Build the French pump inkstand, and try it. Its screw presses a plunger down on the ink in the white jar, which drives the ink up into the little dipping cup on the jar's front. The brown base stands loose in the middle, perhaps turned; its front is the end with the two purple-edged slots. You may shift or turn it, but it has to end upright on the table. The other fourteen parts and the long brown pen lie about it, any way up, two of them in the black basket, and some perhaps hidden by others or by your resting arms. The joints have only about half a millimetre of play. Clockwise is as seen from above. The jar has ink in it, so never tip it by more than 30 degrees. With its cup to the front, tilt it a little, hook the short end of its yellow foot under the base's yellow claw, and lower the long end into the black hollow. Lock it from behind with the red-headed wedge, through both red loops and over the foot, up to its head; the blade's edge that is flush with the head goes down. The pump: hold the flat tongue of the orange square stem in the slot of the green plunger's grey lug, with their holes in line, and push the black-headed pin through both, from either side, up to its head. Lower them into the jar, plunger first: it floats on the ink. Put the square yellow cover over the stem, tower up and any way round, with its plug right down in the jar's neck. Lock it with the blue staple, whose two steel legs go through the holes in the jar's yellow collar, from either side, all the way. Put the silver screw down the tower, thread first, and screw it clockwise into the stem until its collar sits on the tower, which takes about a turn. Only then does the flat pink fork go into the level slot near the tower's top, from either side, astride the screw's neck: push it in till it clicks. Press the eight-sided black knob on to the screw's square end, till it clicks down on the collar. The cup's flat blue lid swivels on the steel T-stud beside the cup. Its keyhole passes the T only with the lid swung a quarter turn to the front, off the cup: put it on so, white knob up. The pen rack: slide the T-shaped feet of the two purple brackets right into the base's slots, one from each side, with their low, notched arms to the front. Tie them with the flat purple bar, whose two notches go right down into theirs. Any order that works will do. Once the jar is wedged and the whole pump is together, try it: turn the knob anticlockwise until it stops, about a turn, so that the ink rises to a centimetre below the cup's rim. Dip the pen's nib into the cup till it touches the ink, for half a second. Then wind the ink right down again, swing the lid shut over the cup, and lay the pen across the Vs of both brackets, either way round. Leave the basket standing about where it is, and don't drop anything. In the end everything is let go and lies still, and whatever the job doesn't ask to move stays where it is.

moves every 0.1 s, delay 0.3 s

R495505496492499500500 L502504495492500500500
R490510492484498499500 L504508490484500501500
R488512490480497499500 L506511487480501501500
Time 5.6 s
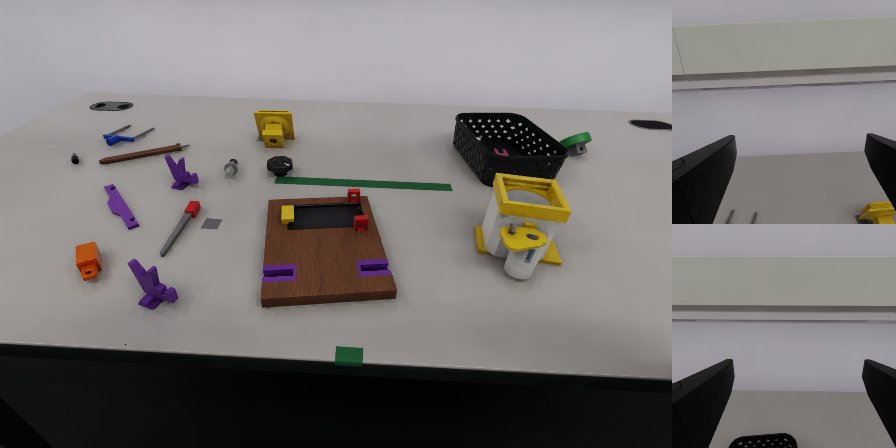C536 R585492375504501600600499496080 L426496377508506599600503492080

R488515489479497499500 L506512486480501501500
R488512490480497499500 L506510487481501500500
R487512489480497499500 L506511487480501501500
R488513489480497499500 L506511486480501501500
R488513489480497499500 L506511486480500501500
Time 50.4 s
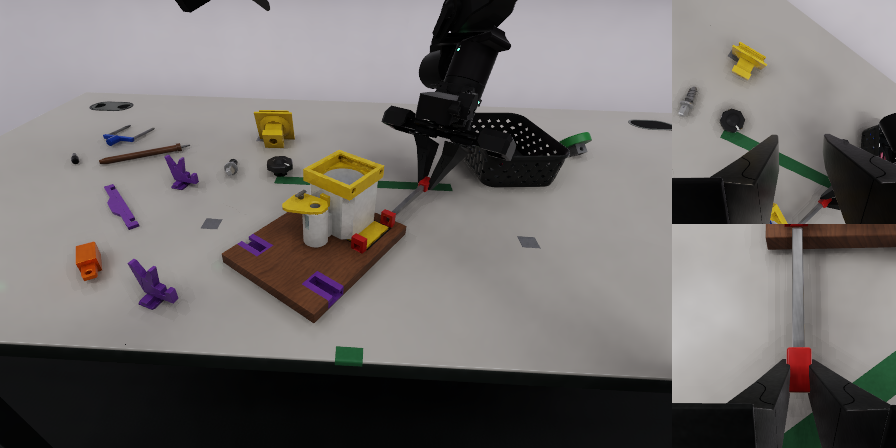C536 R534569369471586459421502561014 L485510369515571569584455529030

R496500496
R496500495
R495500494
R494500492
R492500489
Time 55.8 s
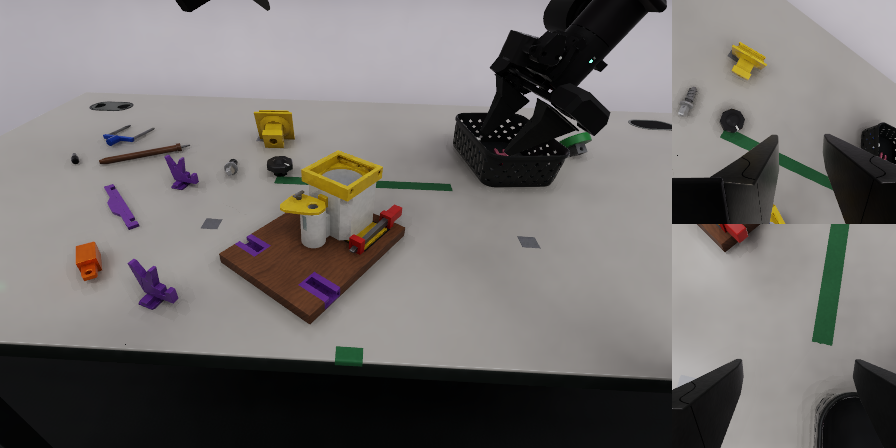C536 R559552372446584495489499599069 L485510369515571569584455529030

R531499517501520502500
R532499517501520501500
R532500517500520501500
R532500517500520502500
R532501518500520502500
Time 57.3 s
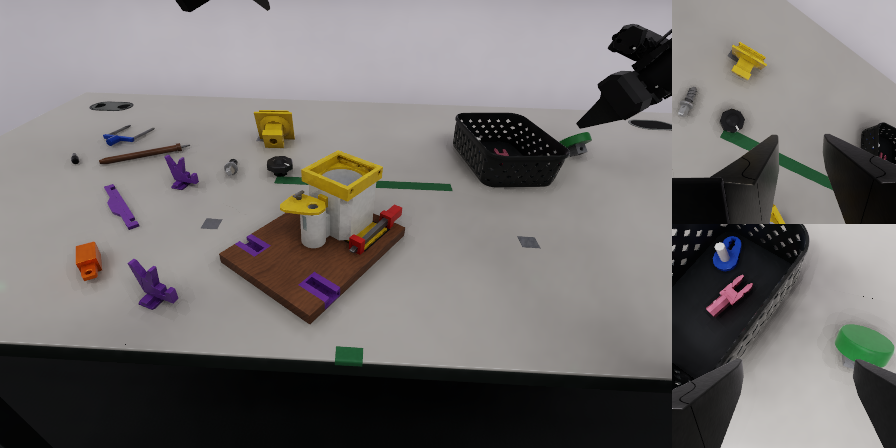C536 R607553396466581548581499558069 L485510369515571569584455529030

R517504510500512501500
R511503507500507501500
R505504506501503500500
R502507507
R502507506500502500500
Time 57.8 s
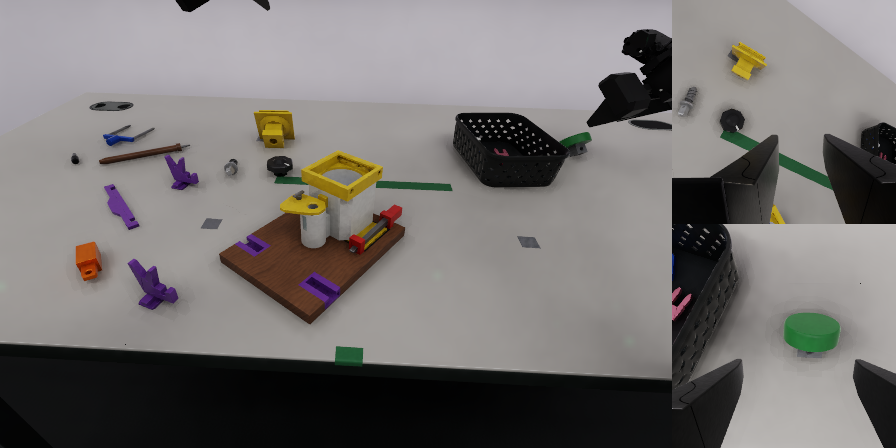C536 R615555400476580554591500540069 L485510369515571569584455529030

R501506505
R501505504
R501505504
R501504504
R501504505500501500500
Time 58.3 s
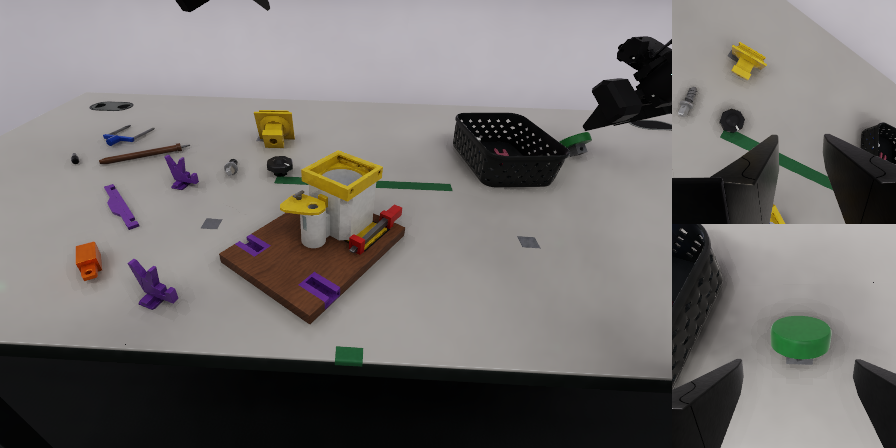C536 R616558403477580555592500538069 L485510369515571569584455529030

R500503503
R501502501
hold
hold
hold
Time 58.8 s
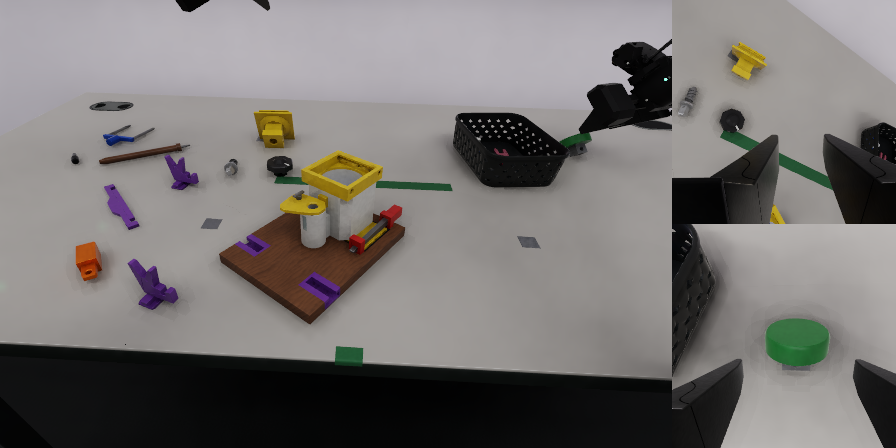C536 R617560404478580555593500537069 L485510369515571569584455529030

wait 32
R498509506
R496515512501501501500
R495514512
R496511510
R497509509
R497509508
R497507507
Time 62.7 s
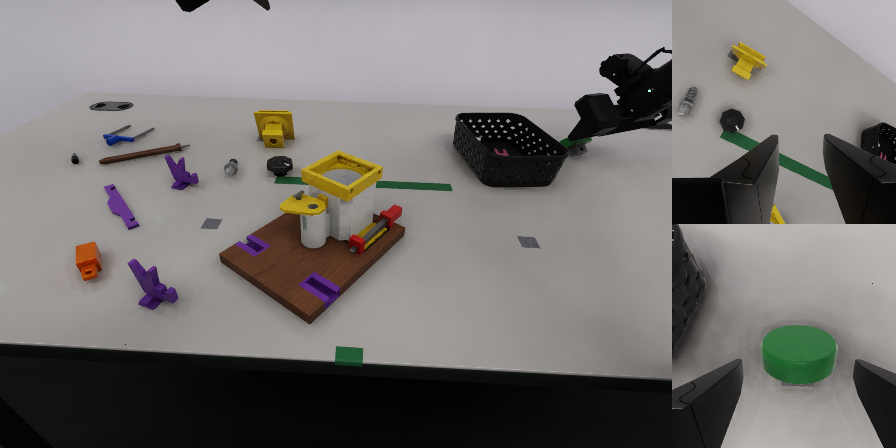C536 R615565407478580556593501536069 L485510369515571569584454529030

R498504504
R499503504
R499504504
R498504504
R498504504
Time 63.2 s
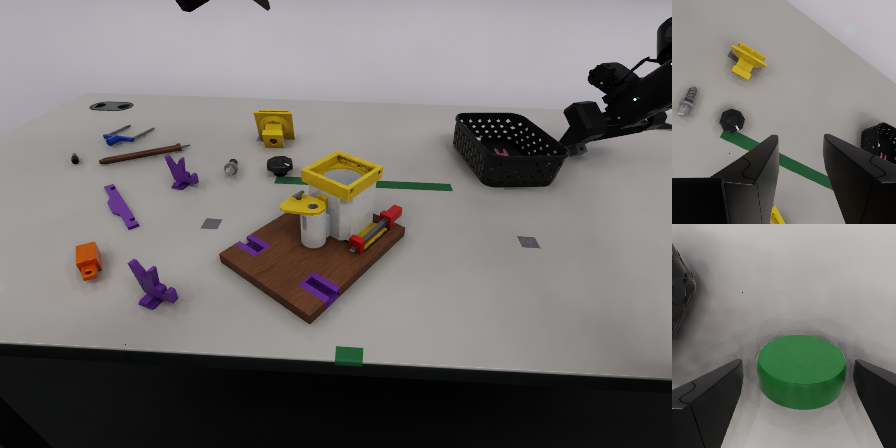C536 R614569411478580556593500536069 L485510369515571569584454529030

R499503504
R500502502
hold
R500500500500500500472
R499499501500500500472
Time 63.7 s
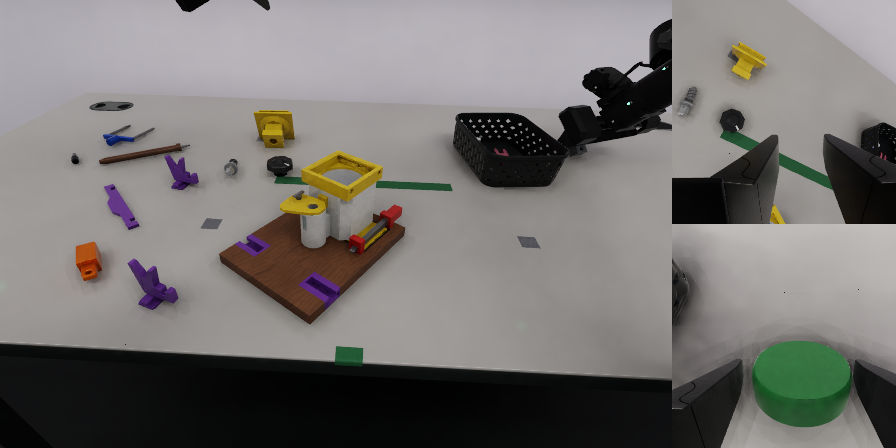C536 R614571412478580556593500536069 L485510369515571569584454529030

R500500500500500500481
R500500500501500500490
R500500500501500500490
R500500500500500500490
hold
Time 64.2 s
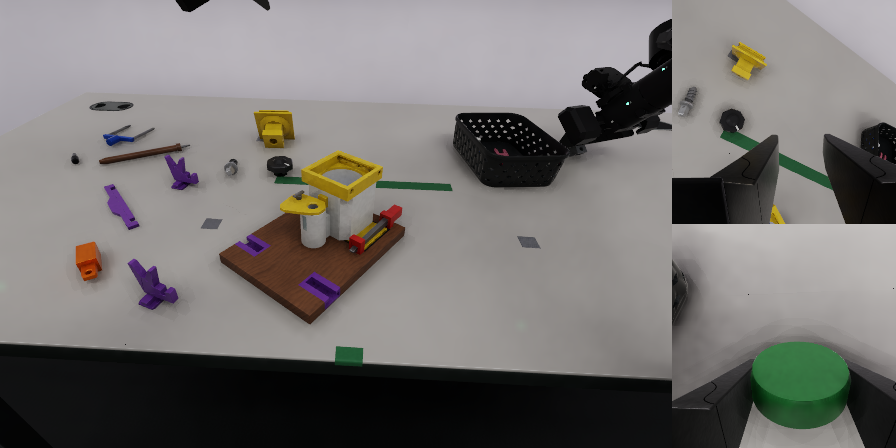C536 R614571412478580556593500536053 L485510369515571569584454529030

hold
hold
hold
hold
hold
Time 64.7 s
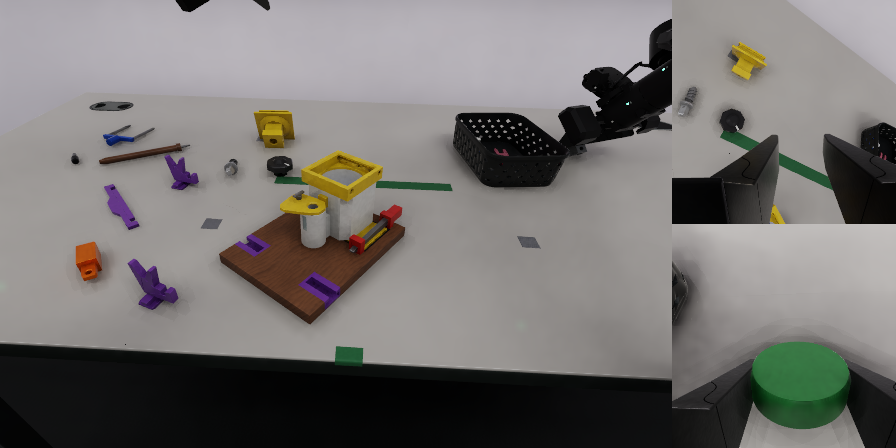C536 R614571412478580556593500536053 L485510369515571569584454529030

R500486499 L513506498503505499500
R499473498 L524512495507510499500
R491468494496503504490 L532515492509513499500
R484469491493506508490 L532516492509513499500
R479474488491508511490 L533516492510513499500
R477477487490509512490 L533517492510514499500
R475479486489510512490 L533516492509514499500
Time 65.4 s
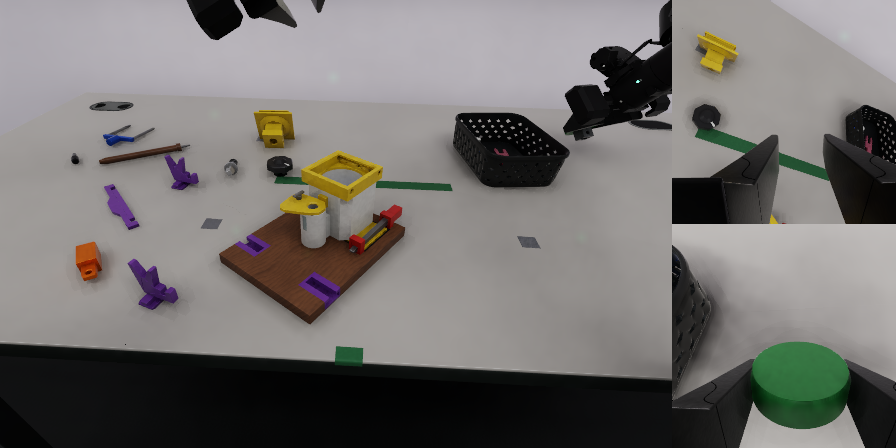C536 R612562411477581555594504534053 L494514366526564572586451513030

R473481485489510513490 L533516492509514499500
R474482485489509513490 L532516492509513499500
R474483485489509513490 L533517491510513499500
R474485485489510513490 L531516491510513499500
R474486485489510513490 L531516491509513499500
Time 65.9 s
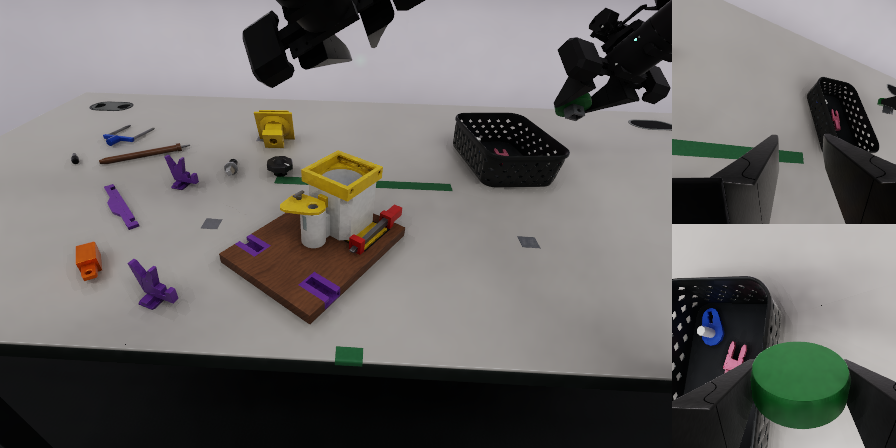C536 R600551404468584544595528515053 L510522362545551573584449484030

R474488485488510513490 L519509495505508499500
R474489485488510514490 L506504498501503500500
R473491485489509514490
R474492485489509513490
R473493485488510513490
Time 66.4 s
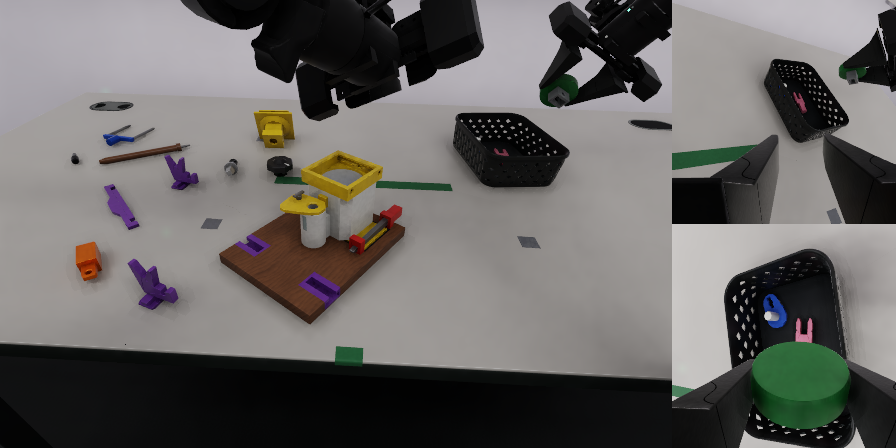C536 R586543397457583535587549491053 L523529357560541569578451462030

R473493486488510513490
R473494486489510514490
R475496485489509513490
R475497485488509513490
R474497486488510513490
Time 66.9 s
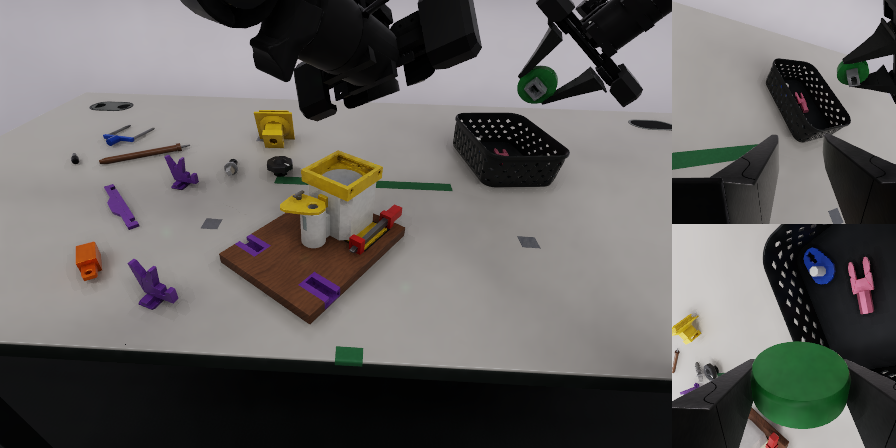C536 R573539390444578528570562466053 L522529358559542569578451462030

R474498486489510513490
R474498486489510513490
R474500486488509513490
R474500486489509513490
R474500486489510513490
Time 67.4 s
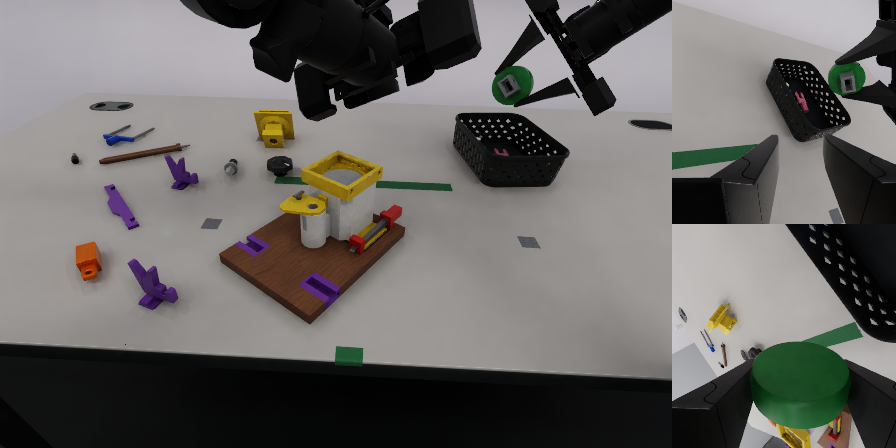C536 R560538384433569525548567443053 L522529358559542569578451462030

R474500486489510513490
R475500486488510513490
R474501486488509513490
R474501485488509513490
R475501486488509513490
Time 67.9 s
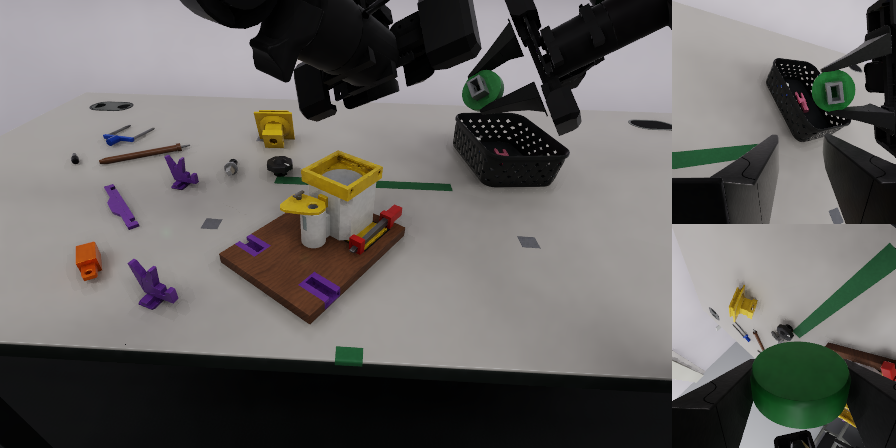C536 R547537377423558526521562425053 L522529358559542569578451462030

R485500491493506508490
R487500493494505507490
R486500493494505508490
R484501491493506508490
R490500495496503505490
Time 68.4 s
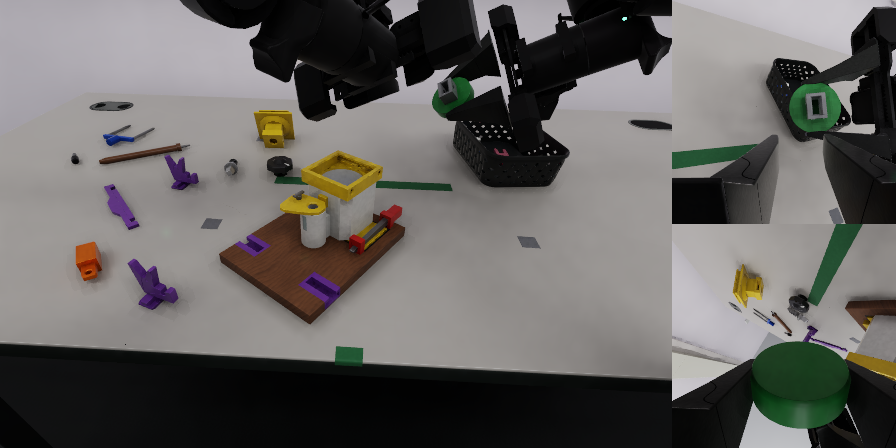C536 R536537372417548529499551414053 L522529358559542569578451462030

R493500496497503504490
R493500496497503504490
R492500495496503504490
R494500497497502503490
R495500498497502502490
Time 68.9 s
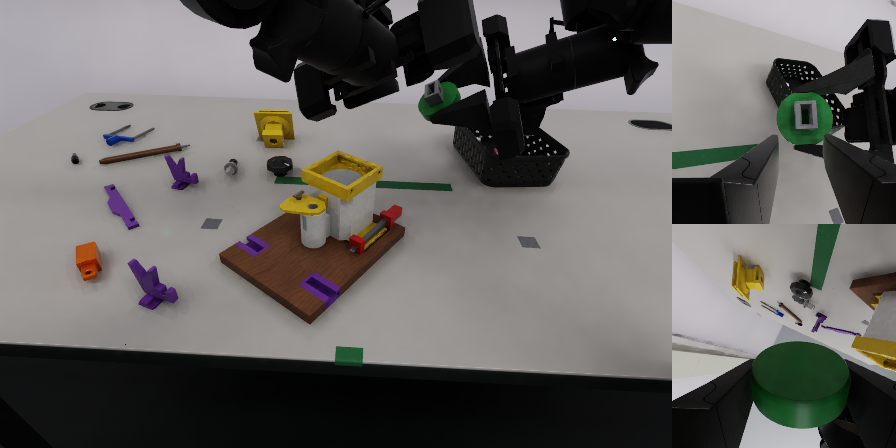C536 R530538369415541532487543411053 L522529358559542569578451462030

R495500497497502502490
R494500497498502503490
R495500497498502503490
R497500499
hold
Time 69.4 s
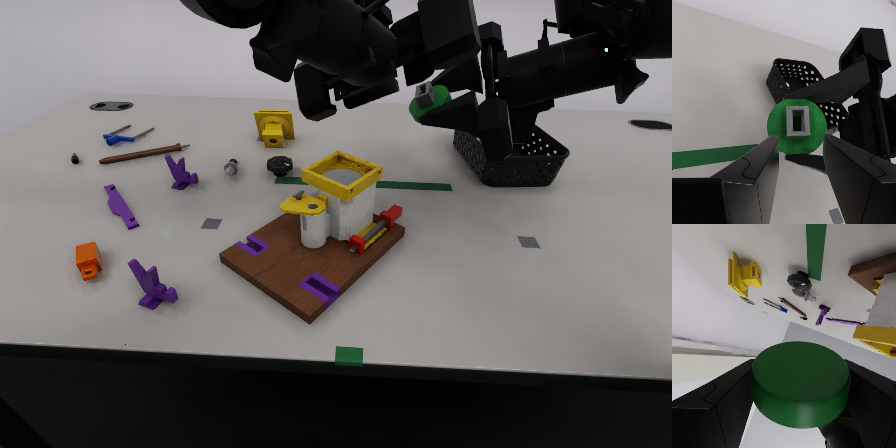C536 R527537367414539534482538409053 L522529358559542569578451462030

hold
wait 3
L504504506
L508508510
L509509510
L507506508
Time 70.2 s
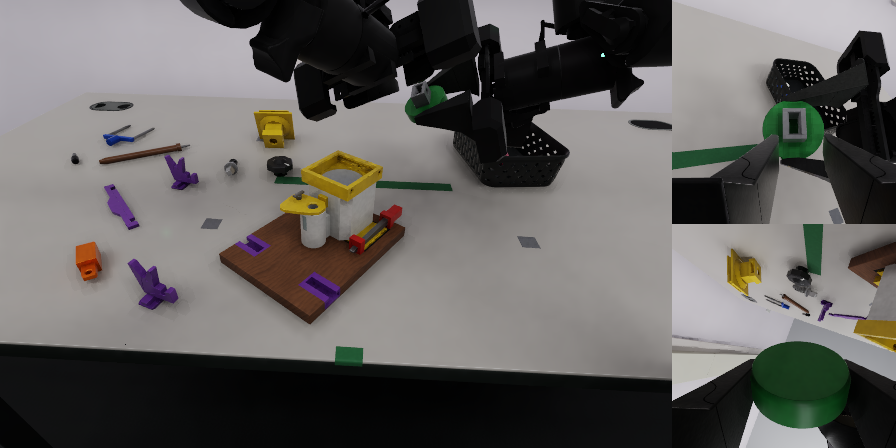C536 R526537367414537534479536409053 L523529358559542569578451462030

L506504507
L505504506
L504504505500499501500
L504502503
L503502503
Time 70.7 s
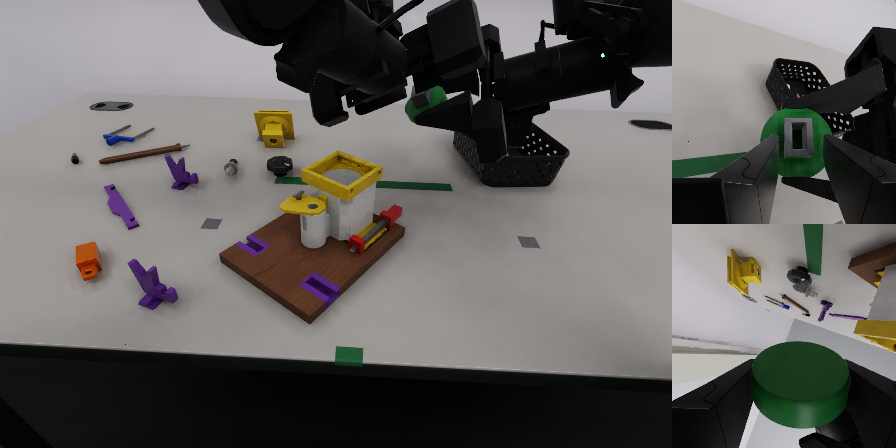C536 R526537367414538534479536409053 L526532362559542569578450463030

L504503504
L504503504
L503501503
hold
hold
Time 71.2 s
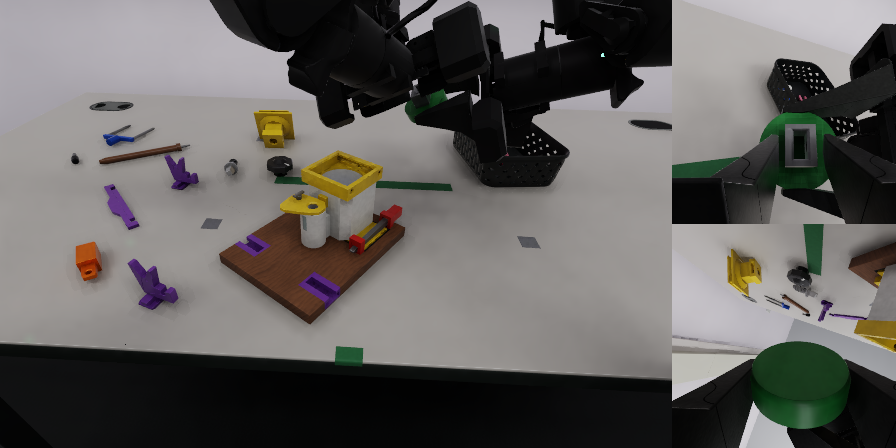C536 R526537367414538534479536409053 L528534364558542569579451463030

L500501499500501500479
L500501499500501500479
L500502500500500501487
L500501500500500500491
L500500500500500500491
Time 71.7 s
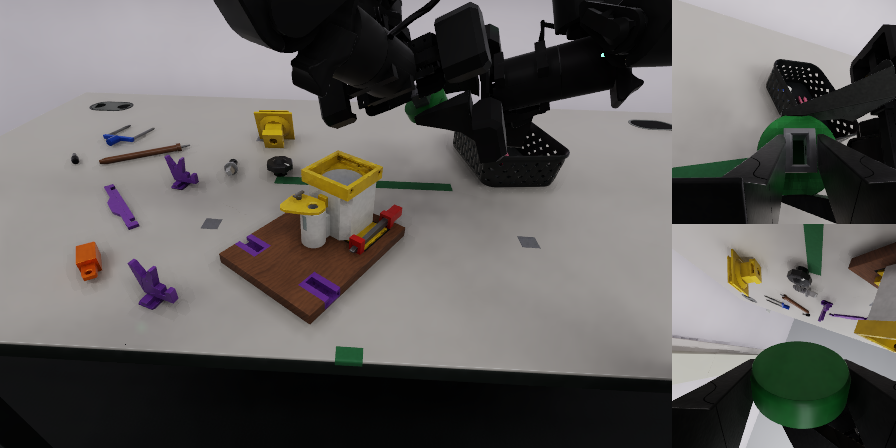C536 R526537367414538534479536409053 L528534365559542569579451463020

L500500499500500500491
hold
hold
hold
hold
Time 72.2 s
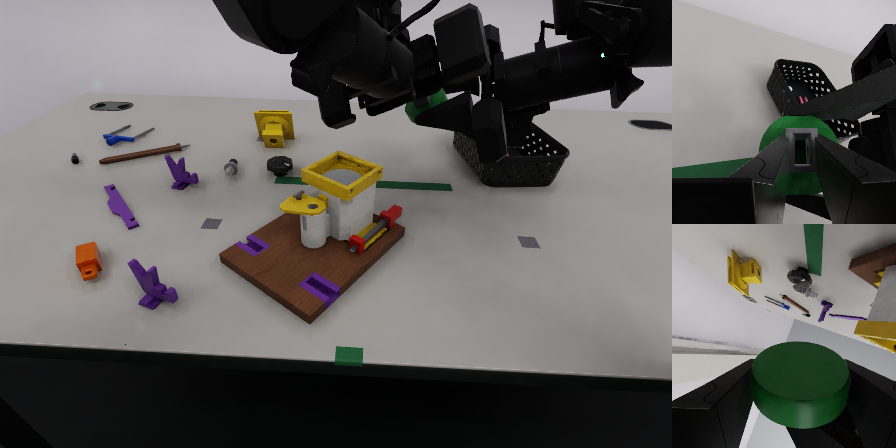C536 R526537367414538534479536409053 L528534365558542570579451463018

hold
hold
R501500500500500500514
R500500500500500500510
R500499500500500500507
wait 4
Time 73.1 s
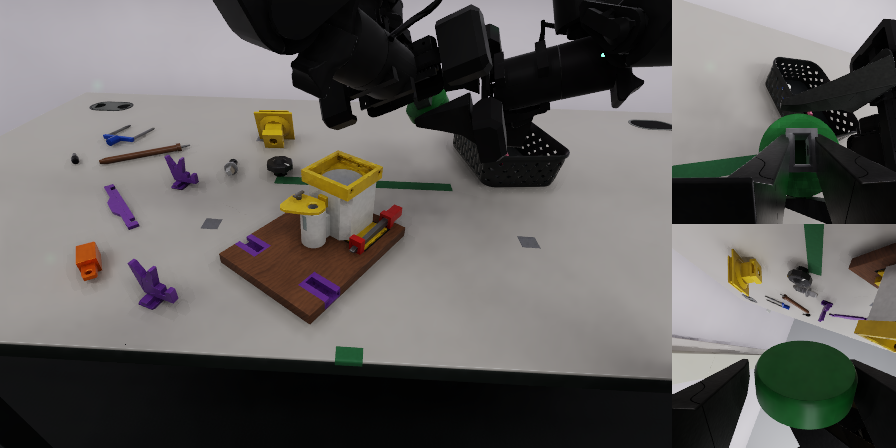C536 R526537367414538534479536409062 L528534364559542569579451463018

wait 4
R512496496
R524491491
R531490488500500498471
R530489488501499496471
R529493489504497490481
R527494490506496485500
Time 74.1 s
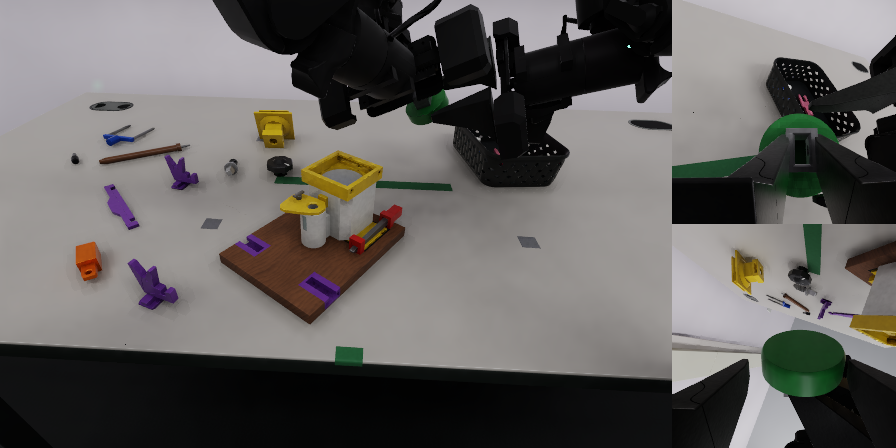C536 R532535365414538535479536409057 L528534364559542569579451463018

R527495490507495482500 L496497499499499502490
R528496491506495481500 L491494497497498504490
R528495491506495481500 L492494507495495509490
R527495491507495481500 L495497519493492512490
R527496491507495481500 L496499525492491514490
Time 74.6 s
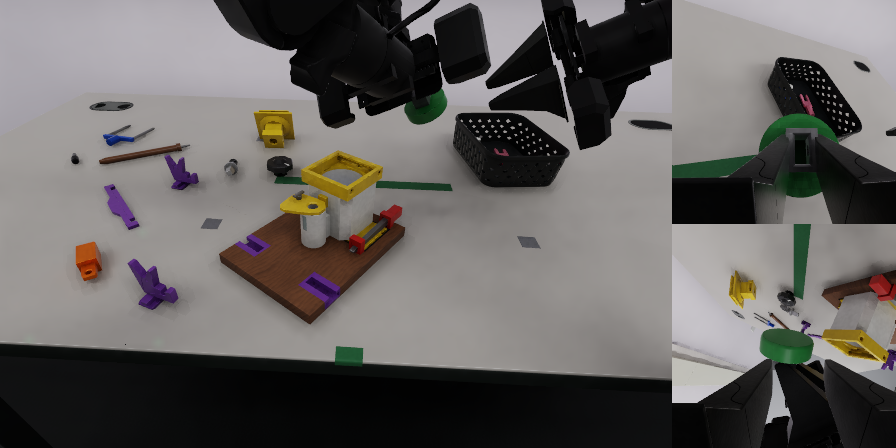C536 R545531359420551532492544410034 L528534364558543569579452463018

R528496491506495481500 L495502525491491515490
R529496491506495480500 L494511524491491516490
R528495491507495481500 L496515524492491515490
R528496491507495481500 L496524522493492513490
R528496491506495481500 L497528519494493511490
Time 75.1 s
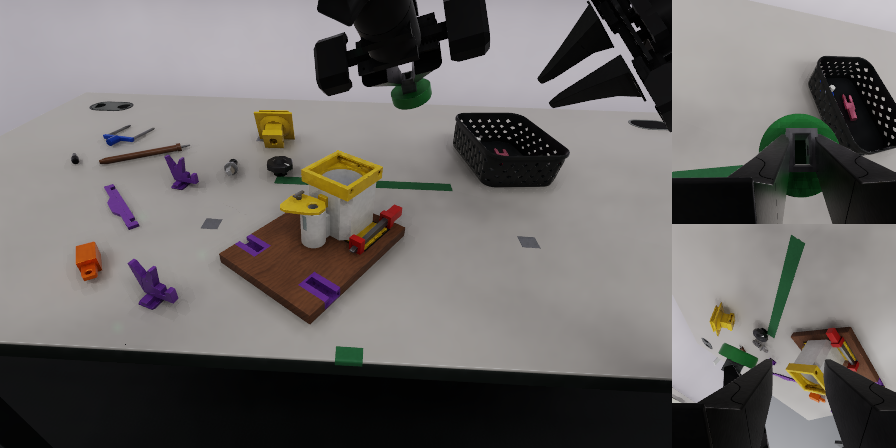C536 R560529354439573531519552417034 L525533374536563569593468480018

R528495491506495481500 L498531516495494509490
R528495491506495481500 L498532513495495508490
R529495491507495480500 L499534511496496507490
R528495491506495481500 L499532510497497506490
R518498494503497489500 L499520506498498504490
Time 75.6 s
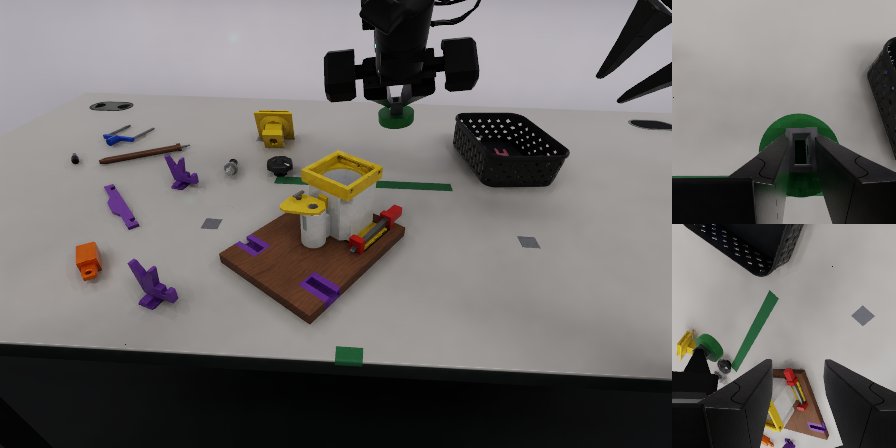C536 R574526349462586535544550425034 L524546384514575565599487494018

R515498495503498491500 L499517504498498502490
R515497495504498490500 L500518504499499502490
R516497495504497489500 L500520503499499502490
R511498497502498492500 L499513502
R504500498501493494500 L501509501
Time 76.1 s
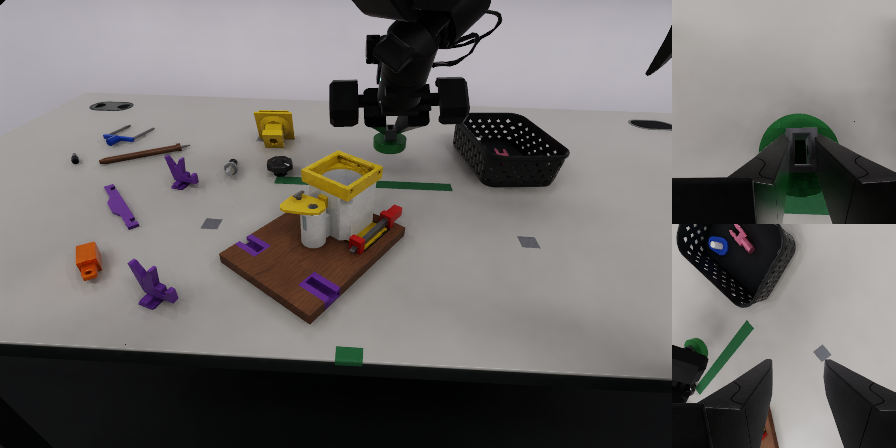C536 R584524345480589540559544432034 L523557387505578562600494499018

R501500499502490495500 L500510501
R500500500502489495500 L500510500
R500501500501491496500 L500508500
R500500500501492496500 L500507500
R500500500501493496500 L500507500
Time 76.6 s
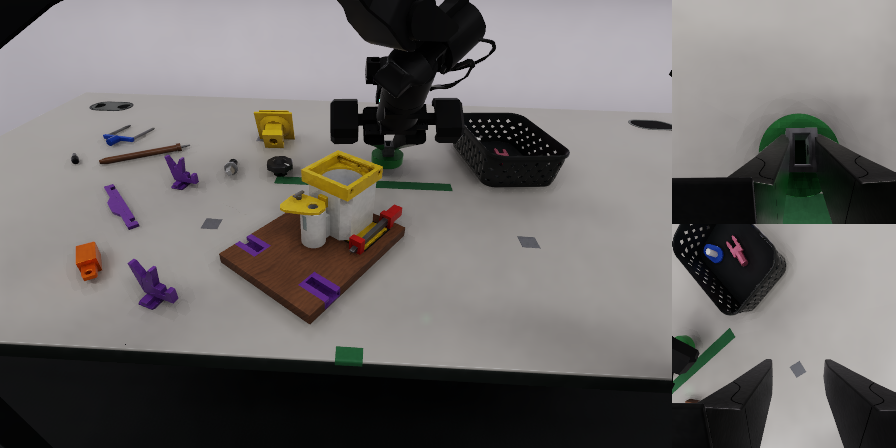C536 R588524344487590542572537442034 L523564388504578562600495500018

R500500500503480490500 L500506500
R500500500505468484500 L499507500
R500500500505471486500 L499506500
R500500500505469485500 L499503500
R501500500506462481500
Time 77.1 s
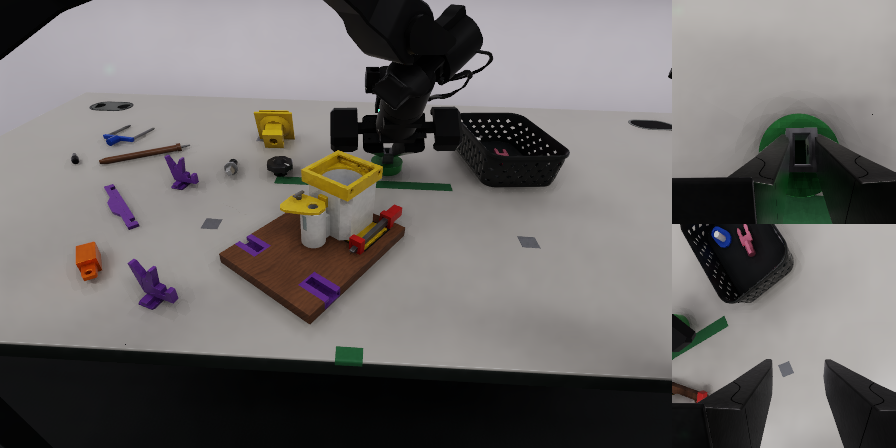C536 R588524344487590542587531461034 L523567388504578562600495500018

R500500500506462481500
R500500500505469485500
R500500500502484492500
R500500500501494497500
hold
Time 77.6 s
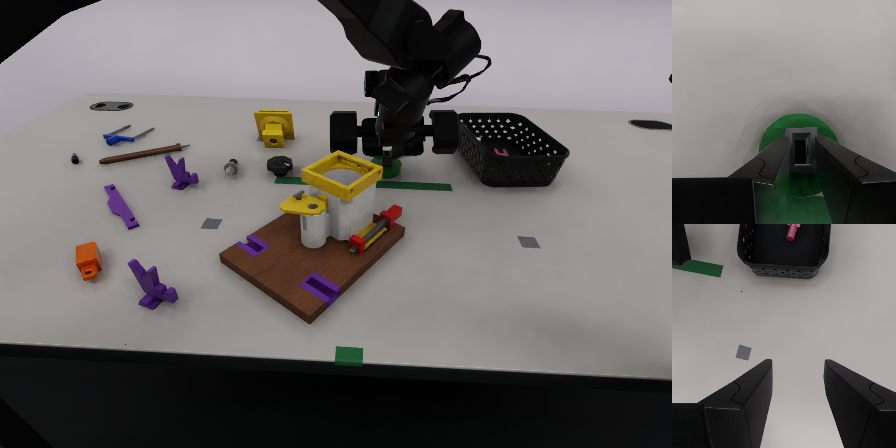C536 R589524344487590542598505521034 L523568388504578562600495500018

hold
hold
L501500500500500500514
L501500500500500500511
L501500500500500500508
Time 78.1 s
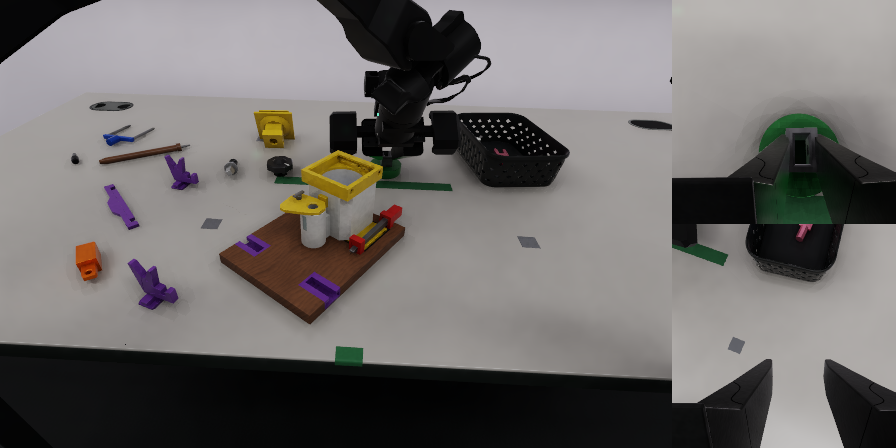C536 R589524344487590542595500531034 L523568388504578562600496500018

hold
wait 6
L499490490
L499478482
L492472479498499500500
L485470482497498499500
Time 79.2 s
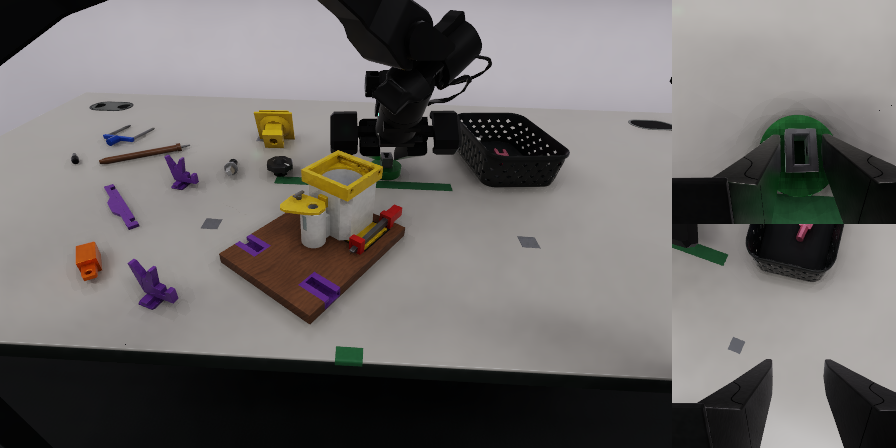C536 R589524344486590542595500531034 L523568387503579562600496500028

L479473484496497499500
L478475485495497499500
L477477483494496498500
L475479483495496498500
L474482483495496499500
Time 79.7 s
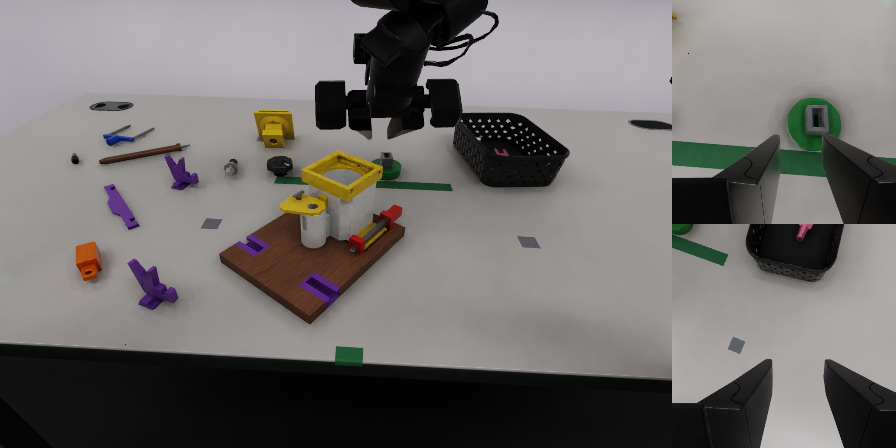C536 R589524344486590542595500531034 L517554379502581559600495503028

L474484481494497499500
L472487480493496498500
L472490480494496498500
L471492480494496499500
L470494479494496499500
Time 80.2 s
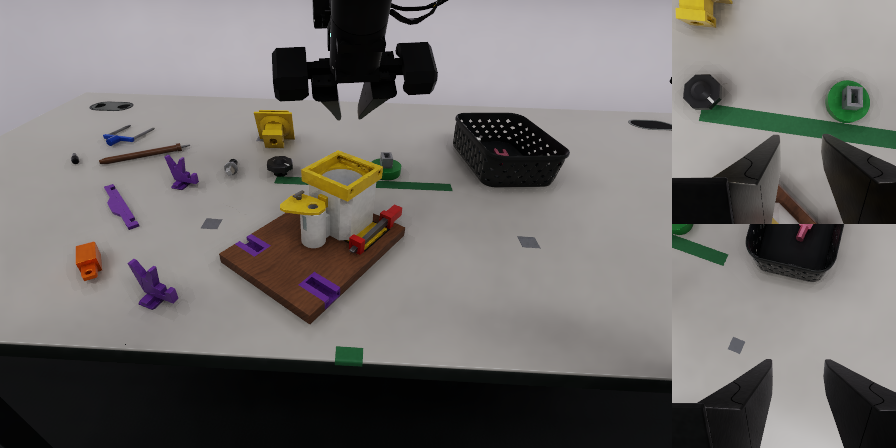C536 R589524344486590542595500531034 L506545372500586552599494509028

L470496479493495498500
L470498479493495498500
L470499479493495498500
L470500479494495498500
L470501479494496498500
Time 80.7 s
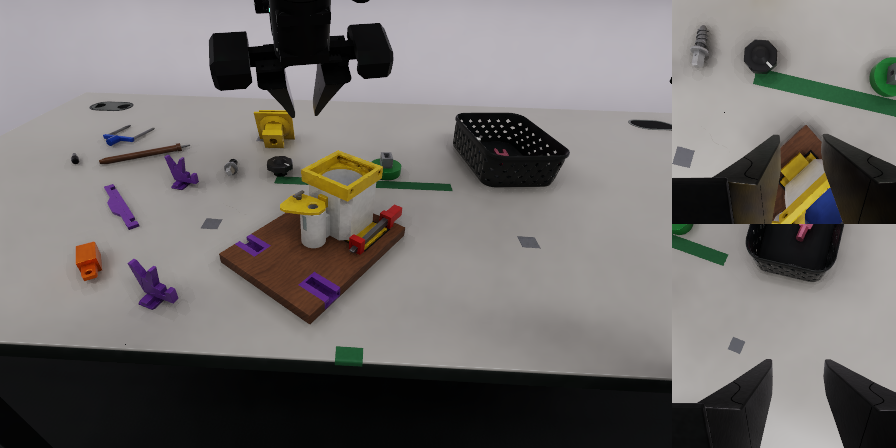C536 R589524344486590542595500531034 L492540362499591542598493517028

L470501479493496499500
L469501479493495499500
L470501479493495498500
L470503479494496498500
L470503478494496498500
